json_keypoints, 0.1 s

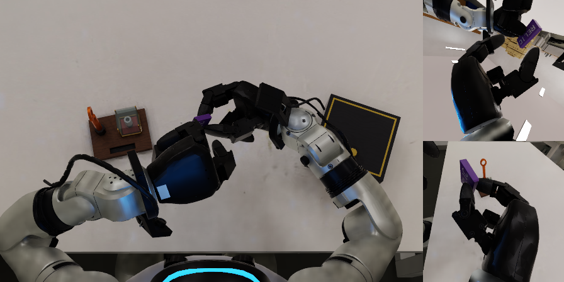R 287 0 150, -50 87 -3, 86 49 -11, 7, tips 7 79 127, 5 94 124, -40 44 61. L 240 12 188, 74 -5 -67, 5 100 -3, 52, tips -6 -54 133, -6 -114 135, -41 -42 56. Camera 0 -15 874, 34 0 -94, -2 -100 -1
{"right": {"points": [346.8, -104.2, 153.8, 275.4, -6.8, 151.6, 298.7, 6.5, 148.5], "thumb": [6.7, 79.3, 127.2], "index": [5.1, 94.5, 124.2], "middle": [-40.2, 44.3, 60.9]}, "left": {"points": [151.2, 18.1, 268.8, 241.6, 47.6, 187.3, 238.3, -24.1, 189.4], "thumb": [-5.5, -54.4, 132.6], "index": [-6.2, -114.3, 135.1], "middle": [-40.8, -41.9, 55.8]}}

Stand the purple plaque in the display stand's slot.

{"right": {"points": [336.2, -106.4, 143.6, 275.9, -3.4, 159.2, 293.9, 5.3, 158.4], "thumb": [6.7, 79.2, 127.3], "index": [5.0, 94.7, 124.2]}, "left": {"points": [156.4, 30.8, 278.0, 243.1, 54.2, 189.2, 244.6, -23.0, 205.3], "thumb": [-5.4, -55.2, 132.6], "index": [-6.1, -114.1, 135.1]}}
